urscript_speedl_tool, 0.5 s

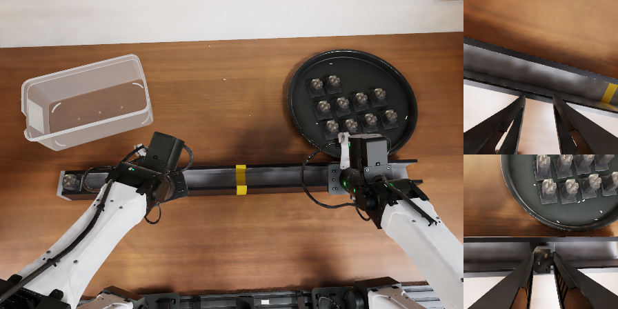R 254 712 235, 3 88 48, 100 -5 3, 30. L -158 720 195, -5 97 24, 95 -2 30, 39. Camera 792, -1 93 36, 100 1 0

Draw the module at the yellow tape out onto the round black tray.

speedl(in_tool([-0.006, 0.182, 0.009, -0.02, -0.02, 0.02]), a=5) # right
rq_move(182) # right
speedl(in_tool([0.000, 0.001, 0.000, 0.00, 0.00, 0.00]), a=5) # left
rq_move(149) # left
